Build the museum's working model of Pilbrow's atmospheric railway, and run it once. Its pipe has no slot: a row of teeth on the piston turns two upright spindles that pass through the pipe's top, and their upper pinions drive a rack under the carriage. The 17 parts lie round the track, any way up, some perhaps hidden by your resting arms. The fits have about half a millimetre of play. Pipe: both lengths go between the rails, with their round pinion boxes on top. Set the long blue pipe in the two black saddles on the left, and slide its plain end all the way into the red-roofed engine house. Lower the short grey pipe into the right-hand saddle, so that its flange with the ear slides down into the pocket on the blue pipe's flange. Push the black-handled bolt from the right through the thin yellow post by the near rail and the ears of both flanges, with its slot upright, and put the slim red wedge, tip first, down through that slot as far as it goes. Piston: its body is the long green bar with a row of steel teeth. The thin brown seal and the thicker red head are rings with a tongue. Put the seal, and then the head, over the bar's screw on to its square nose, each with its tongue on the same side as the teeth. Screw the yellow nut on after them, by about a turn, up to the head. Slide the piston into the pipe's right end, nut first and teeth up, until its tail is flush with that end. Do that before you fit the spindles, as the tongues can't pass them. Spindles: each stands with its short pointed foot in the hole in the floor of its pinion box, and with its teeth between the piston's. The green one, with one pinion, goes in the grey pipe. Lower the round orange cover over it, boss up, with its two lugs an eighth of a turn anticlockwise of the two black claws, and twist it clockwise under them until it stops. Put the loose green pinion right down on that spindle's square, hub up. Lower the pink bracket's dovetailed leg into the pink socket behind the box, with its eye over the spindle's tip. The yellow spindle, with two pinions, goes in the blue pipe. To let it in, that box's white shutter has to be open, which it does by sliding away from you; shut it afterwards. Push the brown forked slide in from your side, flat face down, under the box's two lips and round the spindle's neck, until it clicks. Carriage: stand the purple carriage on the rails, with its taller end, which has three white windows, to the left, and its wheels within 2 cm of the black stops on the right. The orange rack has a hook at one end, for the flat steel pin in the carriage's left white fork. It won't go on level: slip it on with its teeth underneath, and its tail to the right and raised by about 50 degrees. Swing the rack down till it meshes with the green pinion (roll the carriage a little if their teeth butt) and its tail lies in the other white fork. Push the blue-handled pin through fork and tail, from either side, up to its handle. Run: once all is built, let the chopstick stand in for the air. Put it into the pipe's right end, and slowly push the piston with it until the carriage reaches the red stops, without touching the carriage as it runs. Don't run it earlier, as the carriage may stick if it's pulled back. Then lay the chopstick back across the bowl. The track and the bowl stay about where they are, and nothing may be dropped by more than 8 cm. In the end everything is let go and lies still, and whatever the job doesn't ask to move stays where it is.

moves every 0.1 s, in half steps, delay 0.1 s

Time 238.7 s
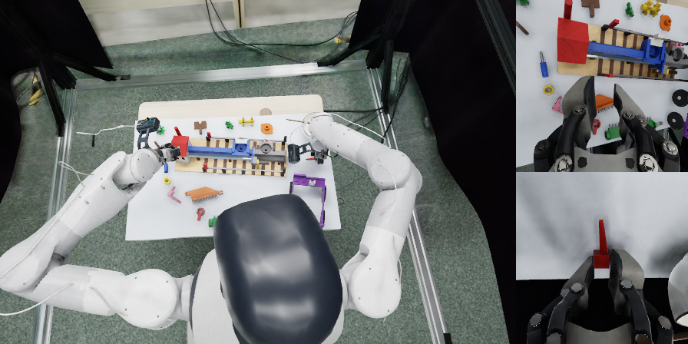C570 R567807375511599500498501600016e594698320 L439754363527578557593465505019e378692263

hold
R499476499
R496454499
R471434490500488503490
R446428476499476504490
R426430466498470506490
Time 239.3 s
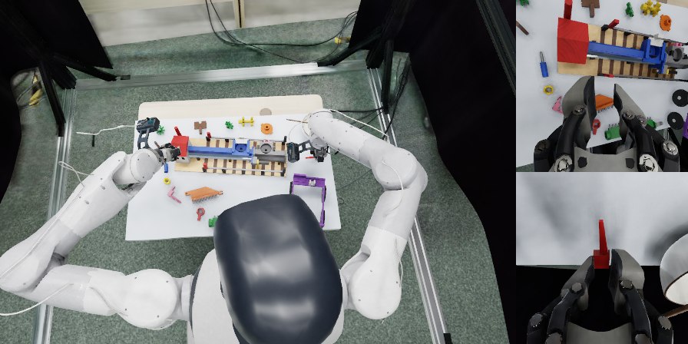C570 R564797373511599499493502600016e595693319 L439754363527578557593465505019e378692263

R421434462496468504490
R424448465497472503490
R433460470500476503490
R440466471499478501490
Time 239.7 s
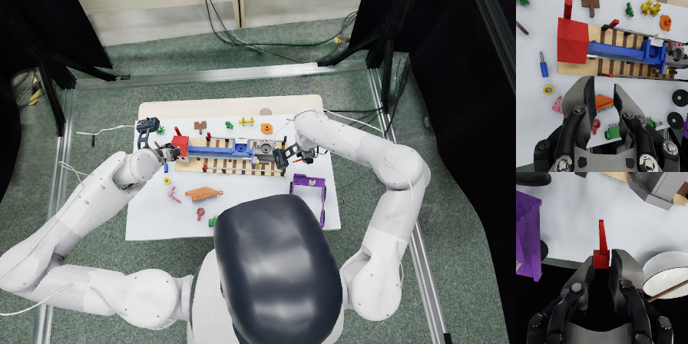C570 R549786366508600499473503596016e592685318 L439754363527578557593465505019e378692263

R439476470497478503490
R434484468499478504490
R433490467500478503490
R433500467499478501490
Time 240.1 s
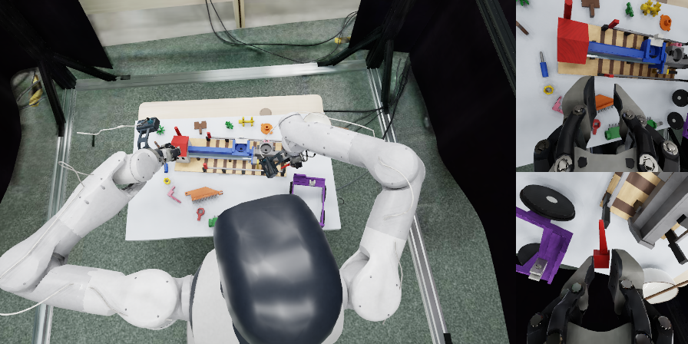C570 R536782360507600499459504591016e588683319 L439754363527578557593465505019e378692263

R433512467497478503490
R436520467497478503490
R439528467497478503490
R440534465497478503490
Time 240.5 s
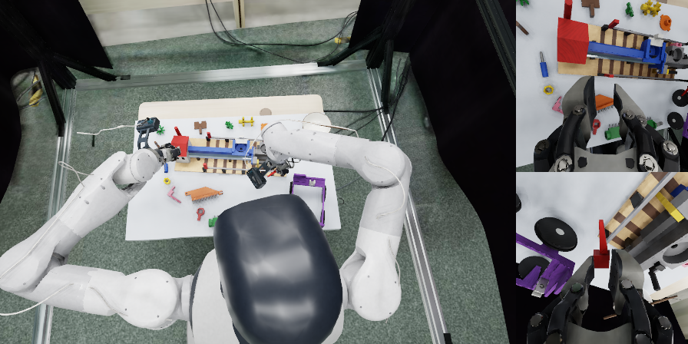C570 R523784354505600499445504584016e581684321 L439754363527578557593465505019e378692263

R443536468497478503490
R443538471499478504490
R445542472499478504490
R450540472497480503490
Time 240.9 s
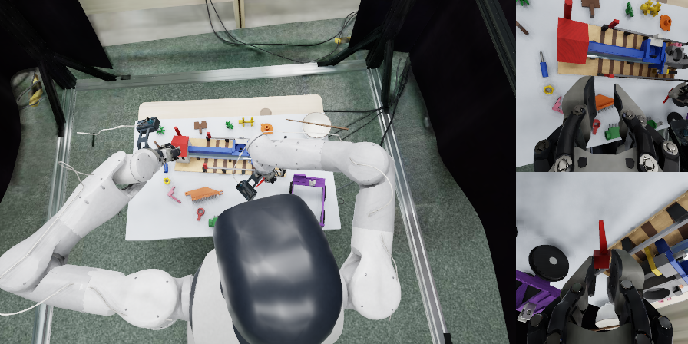C570 R512792349504600499432503574016e574690323 L439754363527578557593465505019e378692263

R468524482499490501490e466508502
R477522487499492501490e467500501
R481526494500492500490
R481528491500492500490
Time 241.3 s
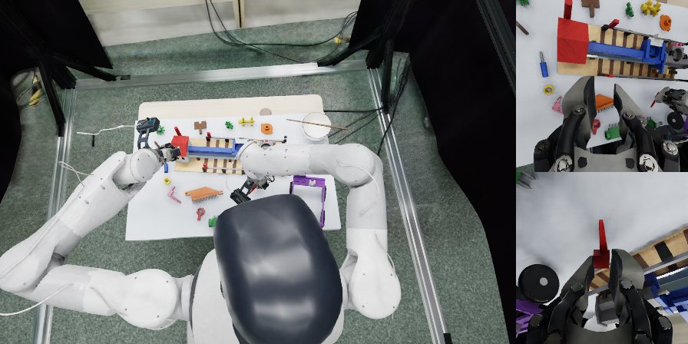C570 R505797345503600498426503567016e568693324 L439754363527578557593465505019e378692263

R482522490500492500490
R488514492
R494512498e480490498
R497514500e479486497
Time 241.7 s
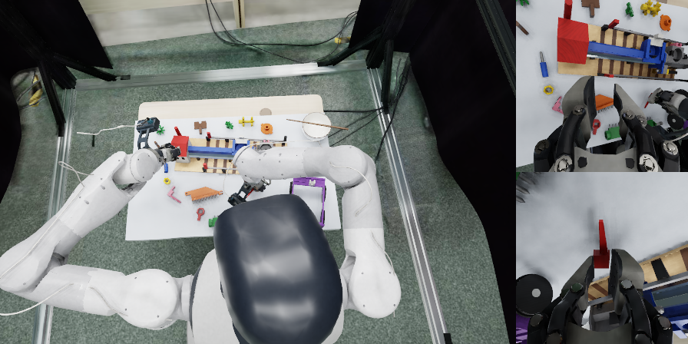C570 R502801343503600498423503564016e564696324 L439754363527578557593465505019e378692263

R503514505
R502514504
R499516501
R497514500e484492497
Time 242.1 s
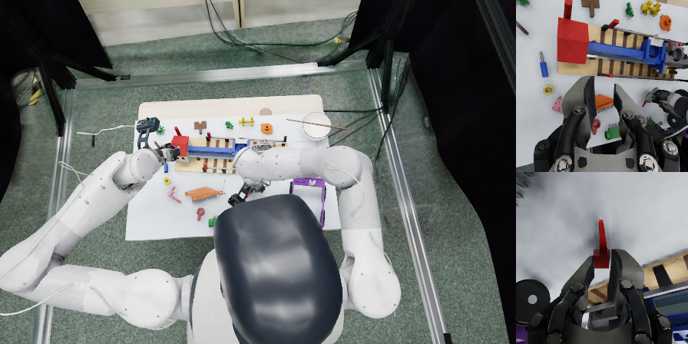C570 R503804344503600499423503564016e562695324 L439754363527578557593465505019e378692263

R499506499e484488497
R502500504
hold
hold
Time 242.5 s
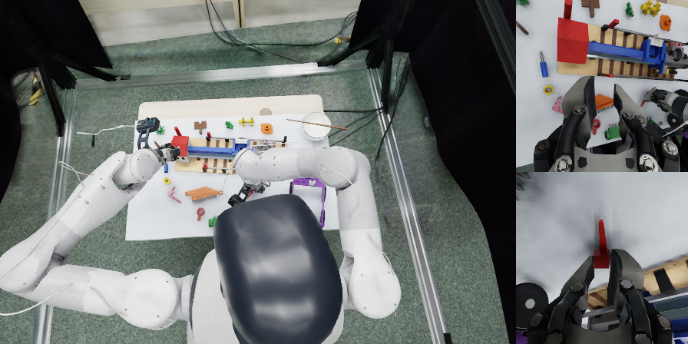C570 R502805344503600499423503564016e560694323 L439754363527578557593465505019e378692263

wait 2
R500504500504500498490
R499508501510498495490
R500508497509498492490
R498508496508498494490
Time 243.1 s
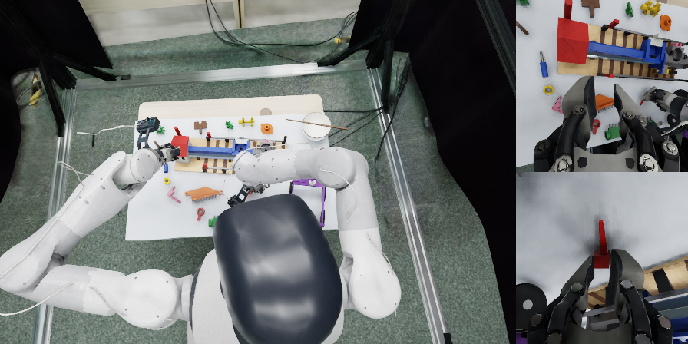C570 R502806344505600503423502564016e558694323 L439754363527578557593465505019e378692263

R500506497505498497490e481490494
Re487490497
hold
hold
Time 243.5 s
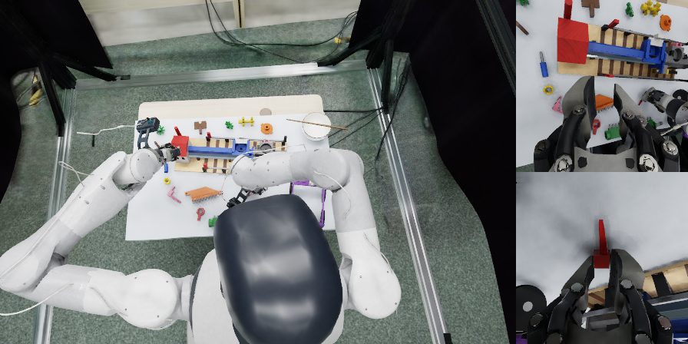C570 R502807344507600506423501563016e555693322 L439754363527578557593465505019e378692263

hold
R500500500500500500514
R500500500500500500512
R500500500500500500509
hold
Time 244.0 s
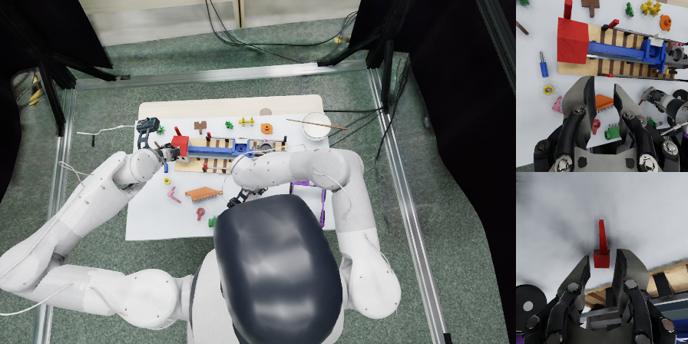C570 R502807344507600506423501563026e555693322 L439754363527578557593465505019e378692263

hold
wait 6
R500476500500502500500 L500500500500500500519
R503454500501504501500 L500500500500500500519
R512448508506518505500 L500500500500500500512
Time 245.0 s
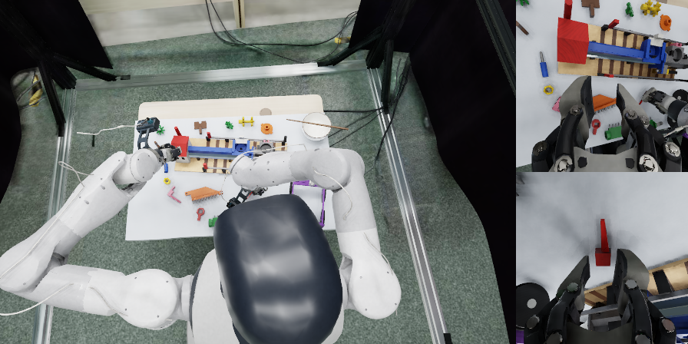C570 R502805343507600506423502564027e556691322 L439754363527578557593465505031e378692263

R521454513509530508500
R526458513509534508500
R528460511509534508500
R529462512509534508500
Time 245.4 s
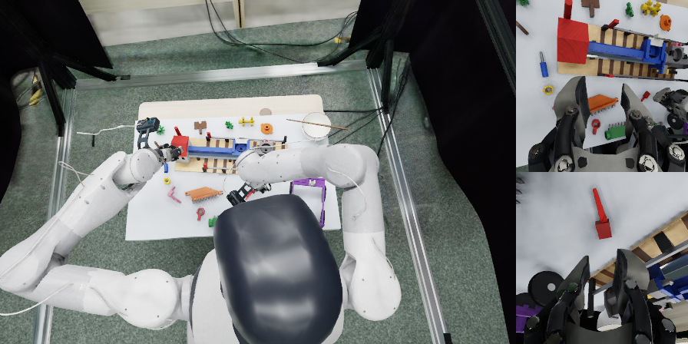C570 R505797345504599510437495577027e561683321 L439754363527578557593465505037e378692263

R529462512508534509500
R530462511509534511500
R530462511509534511500
R529462510506534511500e559488491
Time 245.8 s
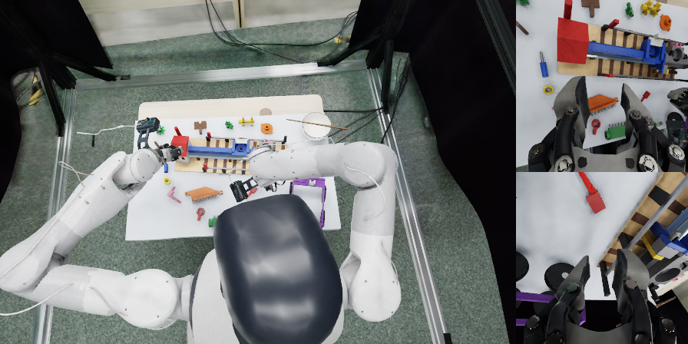C570 R512788347499599516462485591027e571677319 L439754363527578557593465505037e378692263

R529462512505534512500e562494491
R525468508505530512500 L525516493495508509500
R525472508505526510500 L550532486491516516500
R520476507503522508500 L560532484491518516500
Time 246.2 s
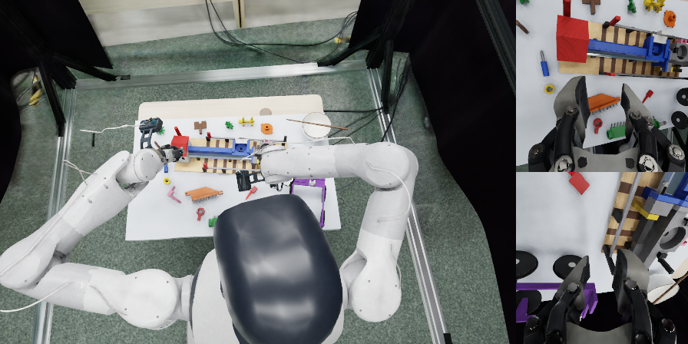C570 R517782349495598521486479597027e582675317 L441756362525580554595469502037e379693266

R519476509503522508500 L557532484491518516500
R520474507503522511500 L560534484488518516500
R520476507503522511500 L557534484490516515500
R520476507502522510500 L553532486491518516500
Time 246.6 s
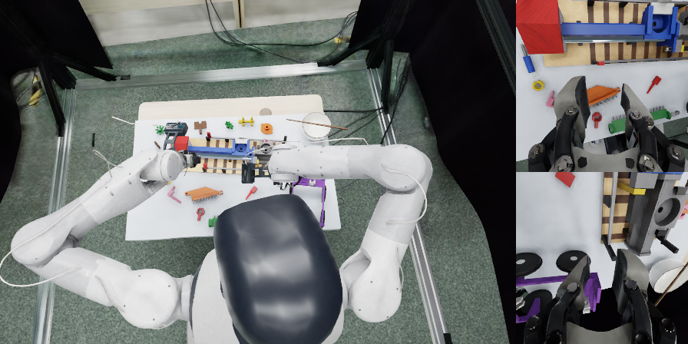C570 R521777351492597524503476597027e588673315 L453764359521587545598480492037e383694277

R520476507502524510500 L557536484488520516500
R522476509503522508500 L554532487490518515500
R523478507502520510500e543510485 L553532486491518513500
R523478507502524513500e547512483 L556534485488518513500
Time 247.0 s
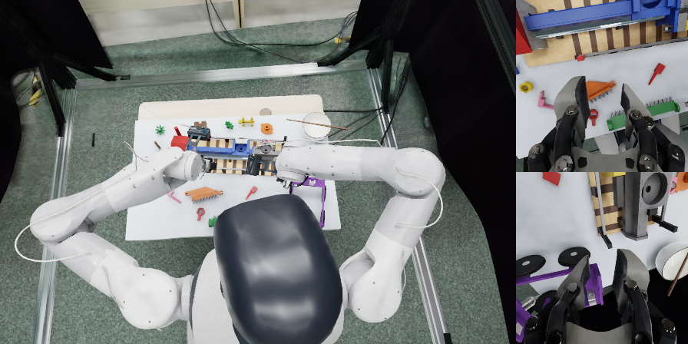C570 R525772353490596528521475595027e595672312 L465770355517592536597490480037e391695289

R520480507502522513500 L553534486488518513500
R520480507502520510500 L552532487491518513500
R523478510502524513500 L554536487488520513500e557514550
R522480509502522513500 L552532487489518512500e555516546
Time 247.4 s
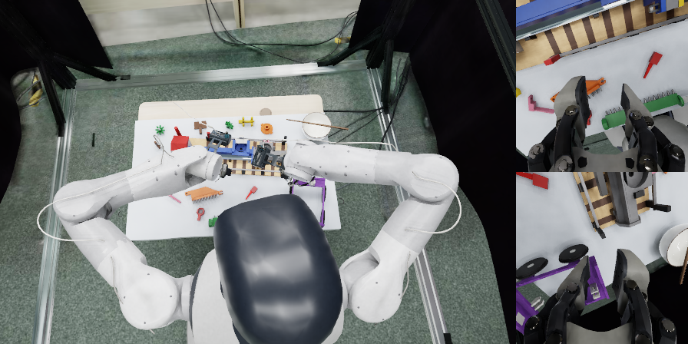C570 R530768354487594531538476589027e603674308 L476777352512596526594497467037e401695300

R523482510502520513500 L554534487488518511500
R526482510502522513500 L557538484487522512500
R526484510501522511500 L553536486488520511500
R525484508499522513500 L550536486488518511500
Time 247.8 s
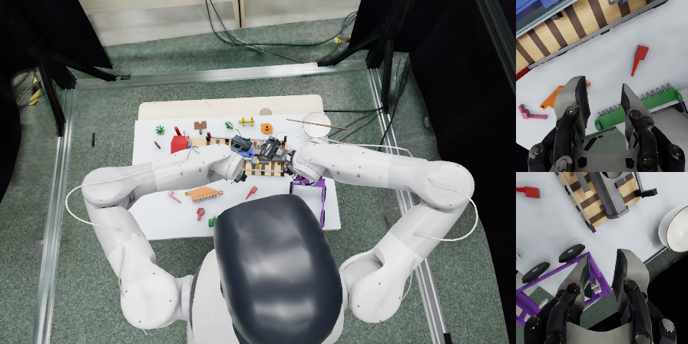C570 R535765356484592535554479582027e611675304 L487784348508598516589501454037e414698310

R528484511501524514500e541524475 L553540486485520511500
R526486510502520513500e538526478 L550538486486518509500
R529488510501522514500 L545542489488516508500
R535488512500528518500 L545550486485518508500
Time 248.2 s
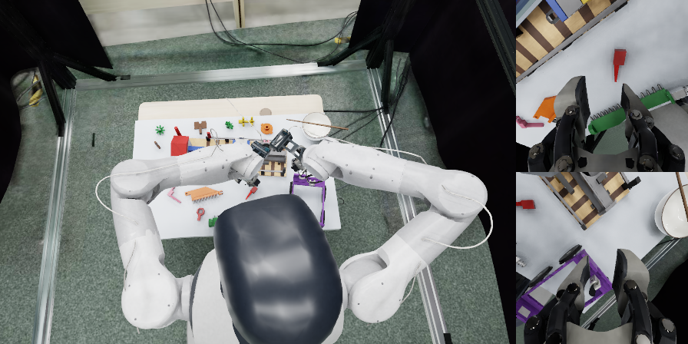C570 R540762358481591538568484572027e618679299 L498792345503600506581501442037e427701315

R526490510499520513500 L529536491490512505500
R527492508499520513500 L511534497
R536490513500526518500 L500540500
R544492517500530521500 L500530497
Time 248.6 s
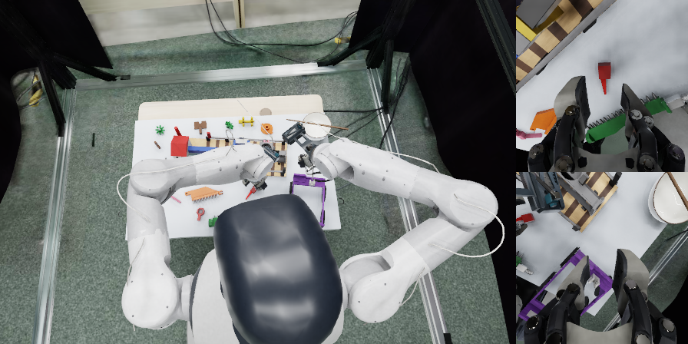C570 R546760360478588541580493559027e624683294 L503799344501600501577500436037e436705317

R545496516499532523500 L499510499
R543500514499532523500
R545500516497530521500
R543500514496530523500
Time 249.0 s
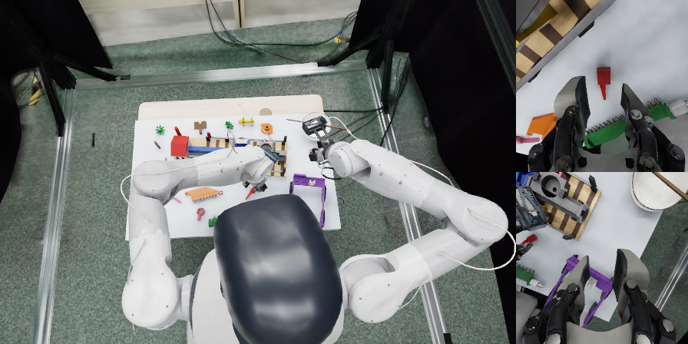C570 R555759363474585546592507540027e631690286 L503802344500600500577500436037e436706317

R548500518497530524500e526546459
R544502517499528523500e522542463
R536502513497524519500
R529500510498518514500
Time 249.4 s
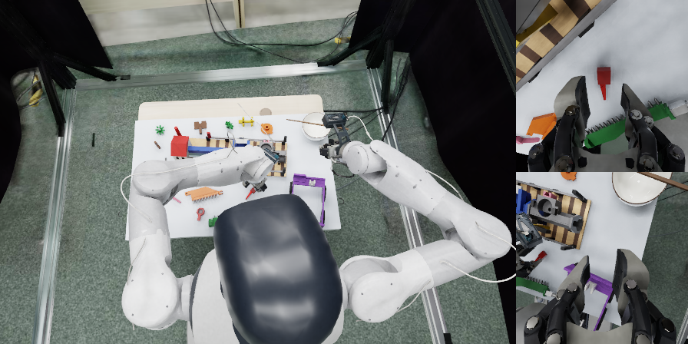C570 R563759366470581550595523521027e636697279 L503802344500600500577500436037e436706317

R519500509499510507500
R516502506499508507500
R516500506498510509500
R519502506498510509500
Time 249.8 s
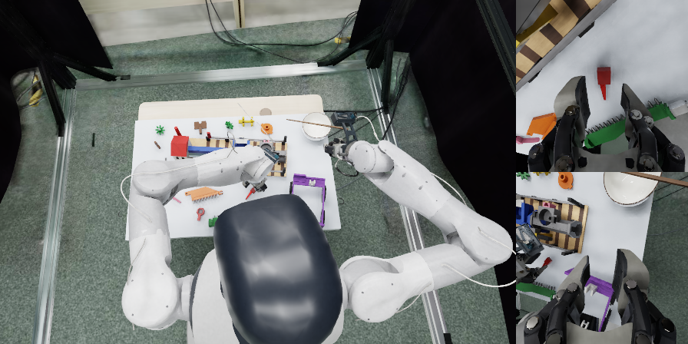C570 R566759368468580551595529513027e637699276 L503802344500600500577500436037e436706317

R519500506499510507500
R517500505499510507500
R516500506501510508500
R512502505500506506500
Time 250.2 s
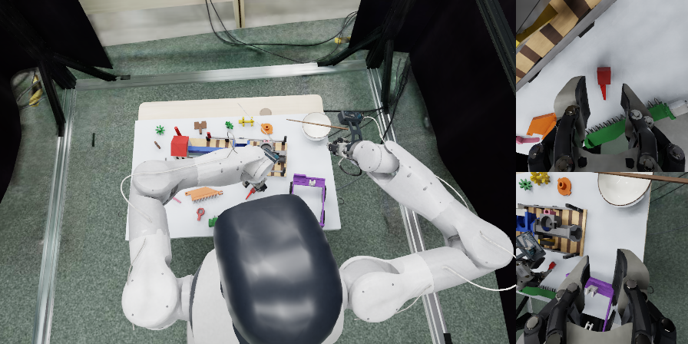C570 R569759369467578553594535507027e638701274 L503802344500600500577500436037e436706317

R507502501
hold
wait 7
L501506501500500506500
L500512503501502508500
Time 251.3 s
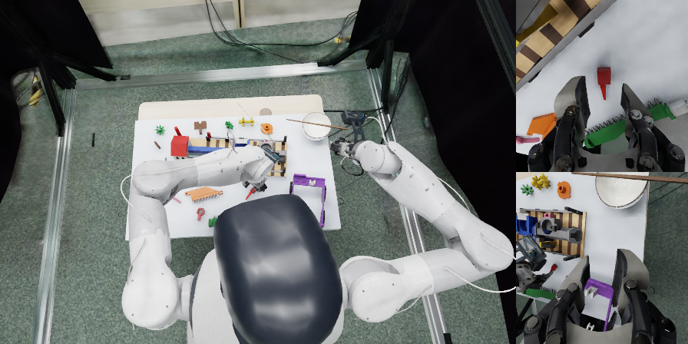C570 R570759369467578554593536505027e638702272 L503802344499600500577501436037e437707317

L500508500
L497510500
L499514499
L500512497
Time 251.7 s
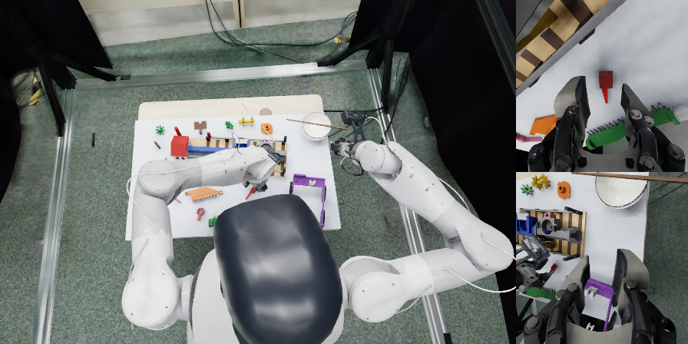C570 R570759369467578554593536505027e638702272 L503804344497600501576503436037e439707317

L500512497
L501514499
L501514499
L501512499
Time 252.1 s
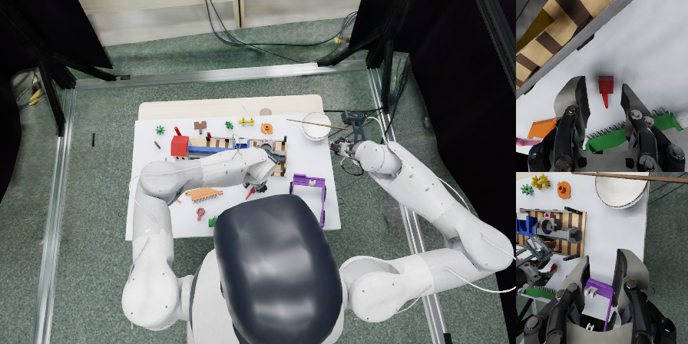C570 R570759369467578554593536505027e638702272 L503806344496600501576503436037e440708317

L500510497
L500508497
L500504497
hold
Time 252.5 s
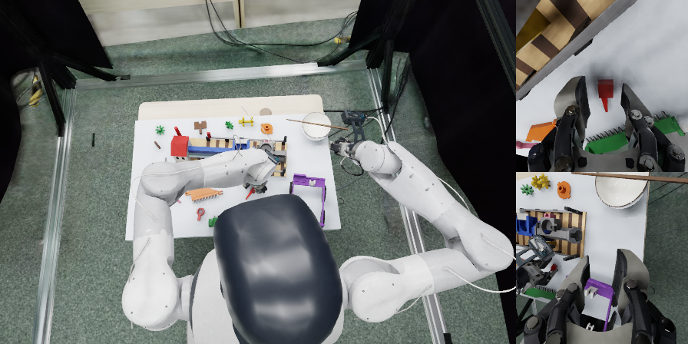C570 R570759369467578554593536505027e638702272 L502808344496600501576503436037e440709317

hold
L501500499500500500463
L501500499500500500463
L501500499500500500476
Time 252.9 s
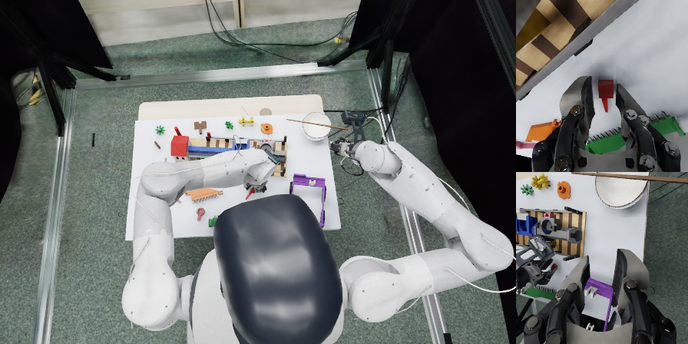C570 R570759369467578554593536505027e638702272 L502808344496600501576503436020e440709317

L501500499500500500485
L501500499500500500485
L501500499500500500485
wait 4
L500478500
L500456500
L502462504500500497490
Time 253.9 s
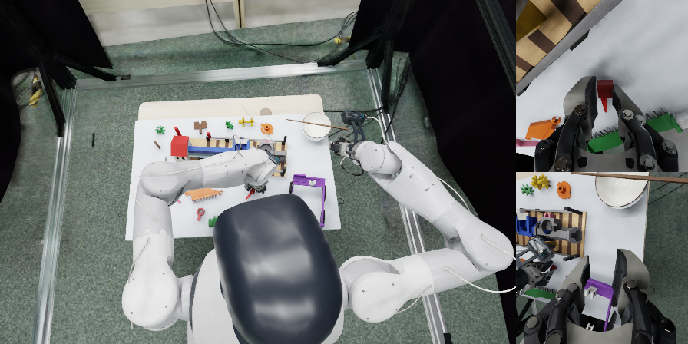C570 R570759369467578554593536505027e638702272 L503806343496600500576503435016e440709317

L504482504498500493490
L501502501
L500510500
L499516499
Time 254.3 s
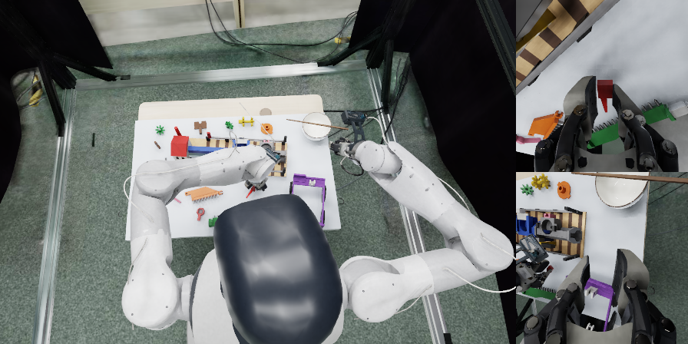C570 R570759369467578554593536505027e638702272 L503803344499600500576500435016e438707317

L499516501
L499516501
L499512501
L499506499
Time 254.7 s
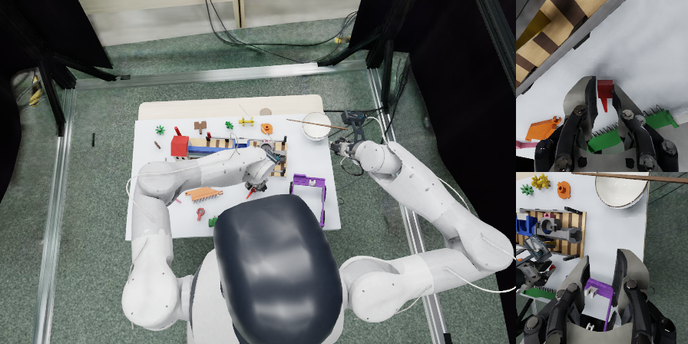C570 R570759369467578554593536505027e638702272 L503806344499600500576500435016e439709317

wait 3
L499504501
L499508501
L499510501
L499510501
